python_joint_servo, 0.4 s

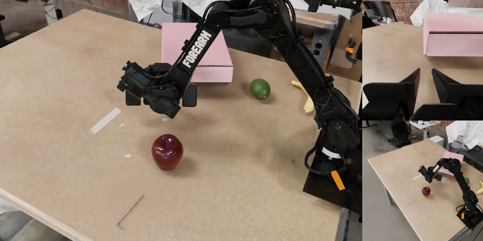R joints 12 132 69 5 56 54, 466 -46 57, 46 -76 -47, -86 -52 -1, 25. Camera 39 628 610, 36 -68 -64, -87 -49 3
arm.servo_j([0.215, 2.311, 1.202, 0.090, 0.982, 0.950])
arm.gripper.move(0.025)

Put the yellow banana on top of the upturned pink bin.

arm.servo_j([0.127, 1.933, 0.899, -0.167, 0.860, 1.087])
arm.gripper.move(0.056)
